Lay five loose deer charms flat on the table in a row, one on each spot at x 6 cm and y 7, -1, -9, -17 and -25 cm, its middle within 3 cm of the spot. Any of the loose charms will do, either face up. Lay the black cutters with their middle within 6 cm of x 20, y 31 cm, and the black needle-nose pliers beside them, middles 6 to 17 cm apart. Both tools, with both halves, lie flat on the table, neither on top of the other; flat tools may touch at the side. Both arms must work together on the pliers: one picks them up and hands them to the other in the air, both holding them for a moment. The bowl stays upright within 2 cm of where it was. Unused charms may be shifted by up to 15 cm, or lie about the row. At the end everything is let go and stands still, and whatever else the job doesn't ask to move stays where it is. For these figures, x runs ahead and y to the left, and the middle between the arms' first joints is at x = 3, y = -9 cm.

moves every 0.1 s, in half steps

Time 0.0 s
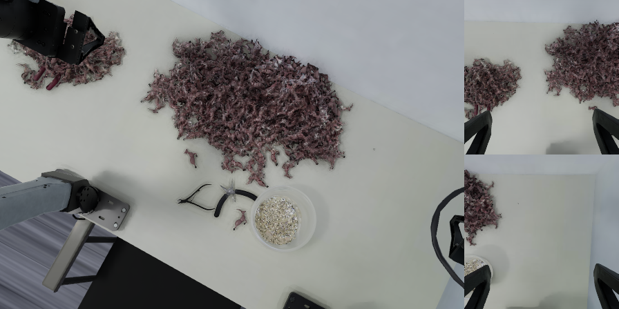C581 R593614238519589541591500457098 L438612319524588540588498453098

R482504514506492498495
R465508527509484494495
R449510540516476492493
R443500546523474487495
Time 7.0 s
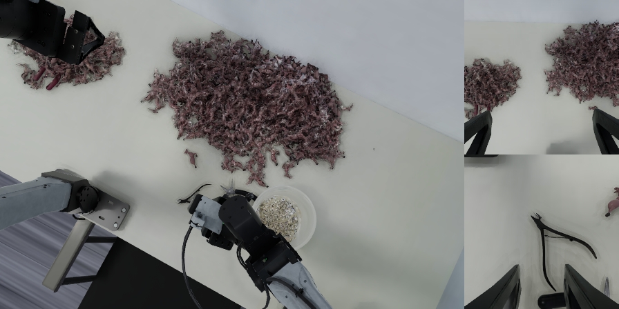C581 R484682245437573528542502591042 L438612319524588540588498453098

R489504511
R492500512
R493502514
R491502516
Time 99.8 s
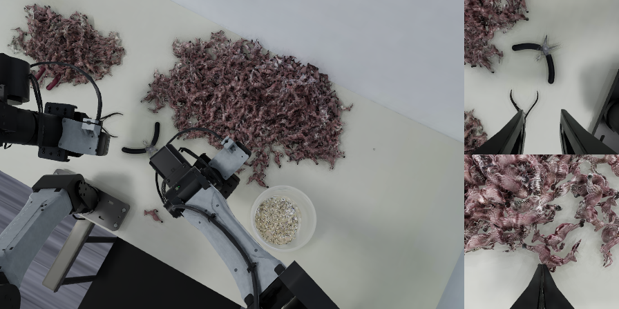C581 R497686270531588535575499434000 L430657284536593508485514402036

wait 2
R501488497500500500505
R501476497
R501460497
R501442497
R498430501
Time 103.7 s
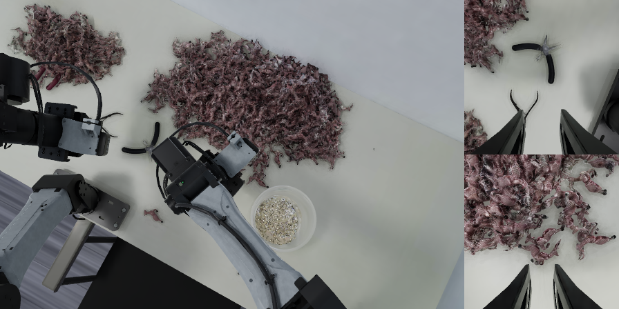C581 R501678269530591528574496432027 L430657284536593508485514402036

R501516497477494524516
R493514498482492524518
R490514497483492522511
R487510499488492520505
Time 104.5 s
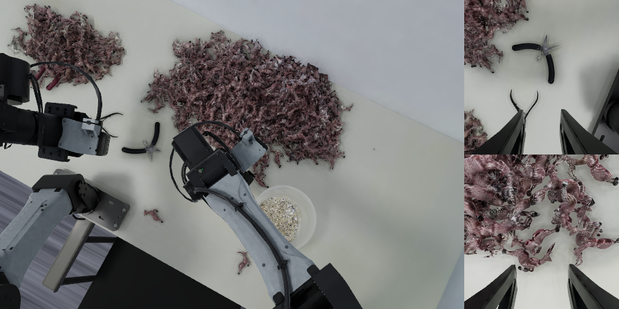C581 R503683268521596517574496433049 L430657284536593508485514402036

R487502505497494510500
R487502505497494510500
R489502504497494510500
R489502504499496509500
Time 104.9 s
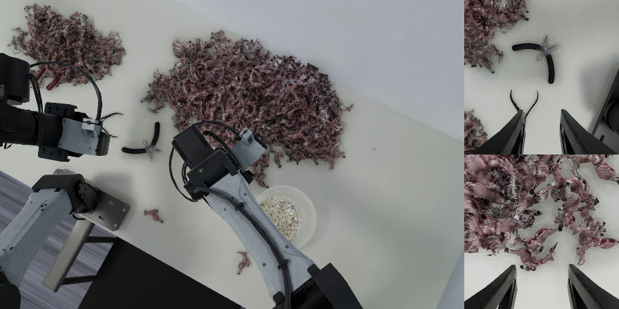C581 R502683269519597517575497434049 L430657284536593508485514402036

R491500504498496507500
R494500502
R496498501
R497498503
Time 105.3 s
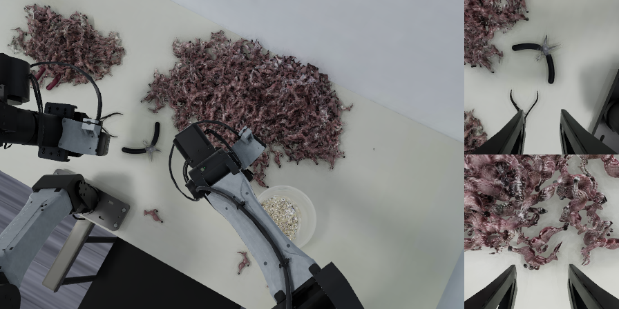C581 R501684269517597517576498435049 L430657284536593508485514402036

hold
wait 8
R499498503502494499500
R500500504502488499500
R500504506502484499500
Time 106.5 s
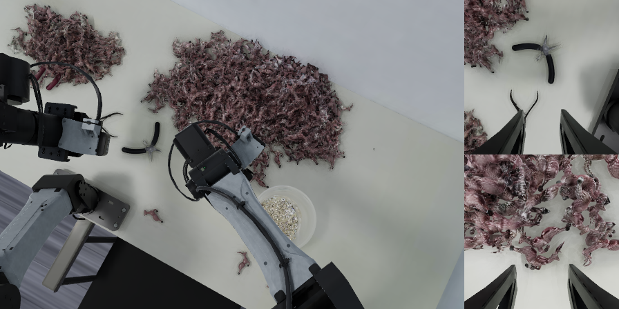C581 R501684269516597517578498437049 L430657284536593508485514402036

R500508506502482499500
R503514503500486500500
R508520499500490500500
R509520494499494498500
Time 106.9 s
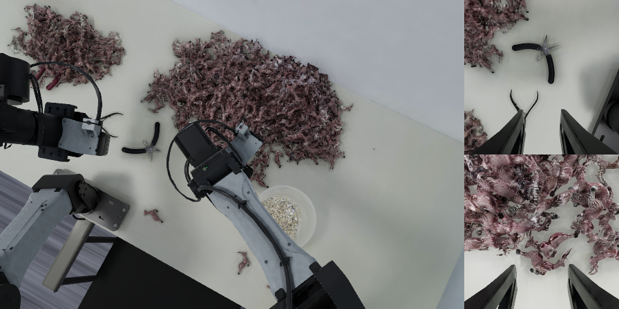C581 R501685271515597519581499442049 L430657284536593508485514402036

R506518493
R504516494
R506516493
R507514491
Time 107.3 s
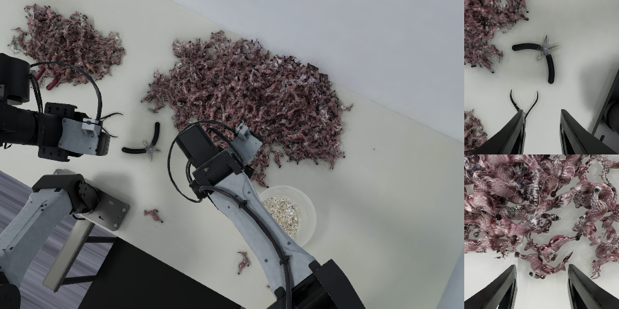C581 R501686271514597520582500443049 L430657284536593508485514402036

R507512491
R505512491
R507512491
R507512491
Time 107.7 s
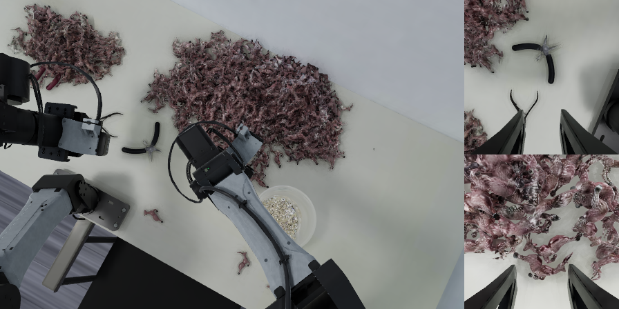C581 R501686270514597519582499443049 L430657284536593508485514402036

R506508493
R503504497
hold
R502500499500500500495
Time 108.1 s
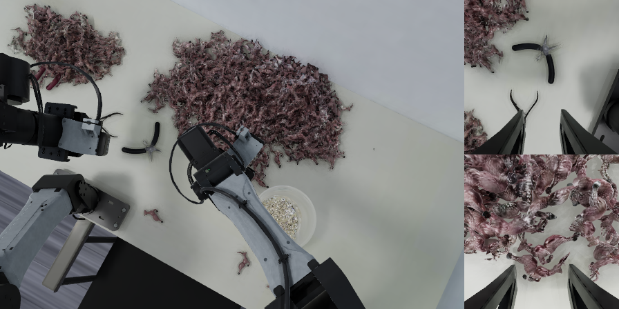C581 R502687270515597519582499443048 L430657284536593508485514402036

R500500500500500500495
R500498500500500500490
R500498500500500500490
R500498500500500500490
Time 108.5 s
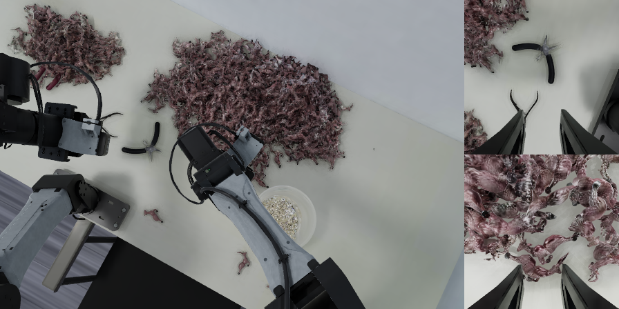C581 R502687270515597519582498443037 L430657284536593508485514402036

R500498500500500500490
R500498500500500500490
R500498500500500500495
R500498500500500500495
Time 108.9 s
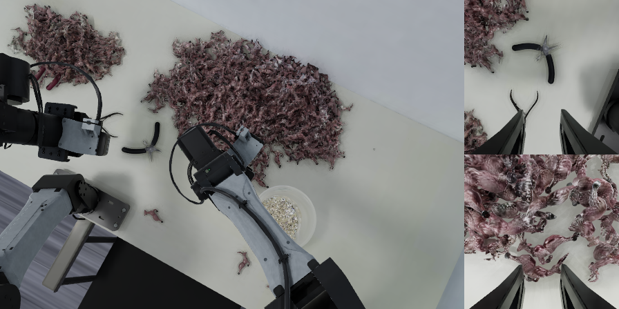C581 R502687270515597519582498443035 L430657284536593508485514402036

R500486500500500500495
R500474500500500500505
R500456500
R500438500
R500430500
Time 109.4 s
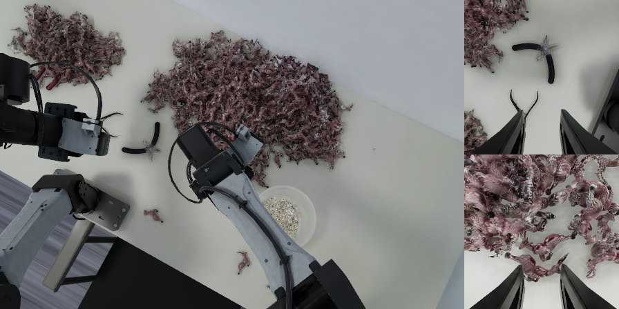C581 R501685270515597519582498443035 L430657284536593508485514402036

R502428499
R504446494
R506462493
R505474491
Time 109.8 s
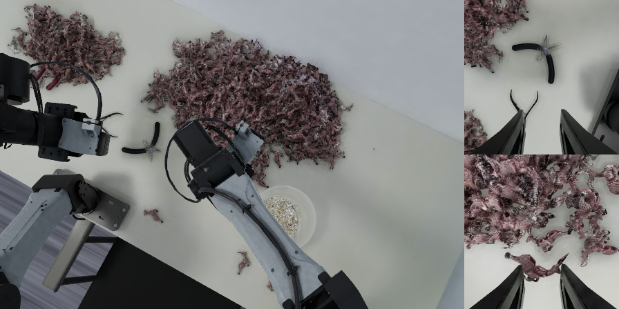C581 R501680270514597519582499443035 L430657284536593508485514402036

R504476494
R501474497
R502476499
R500478500
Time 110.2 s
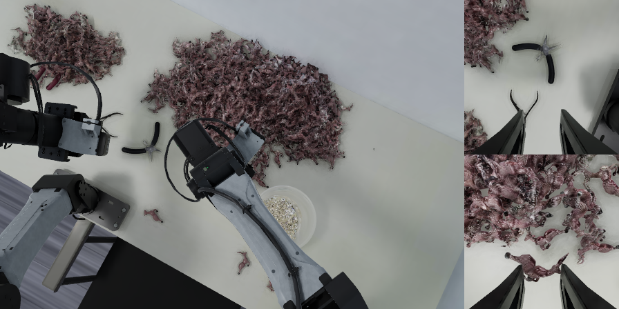C581 R501678270515597519582498443035 L430657284536593508485514402036

R501484497
R501492497
hold
hold
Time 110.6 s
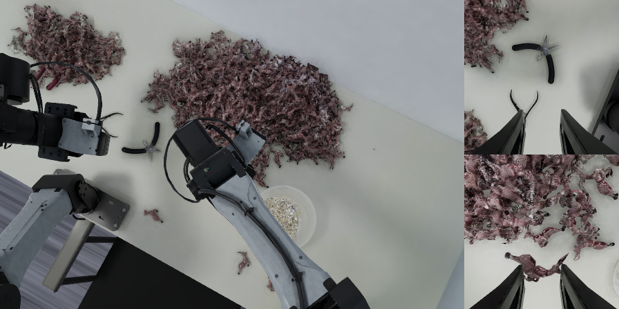C581 R502677270515597519582498443035 L430657284536593508485514402036

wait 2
R483498483
R467496461
R453494441
R442496424
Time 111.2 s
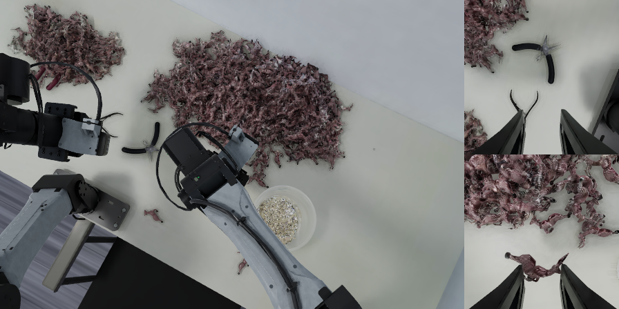C581 R496675266513597520584500445035 L430657284536593508485514402036

R457502431
R468512429497508497500
R469516426494510496500
R476516434496510495500
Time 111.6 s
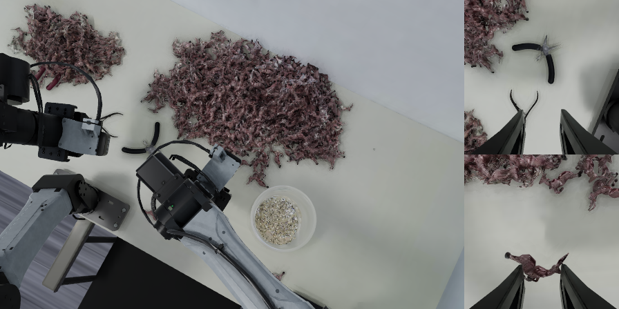C581 R487674257512597520584501446035 L430657284536593508485514402036

R469518426496508495500
R467518423494508496500
R474518429494508496500
R472526425494508496500
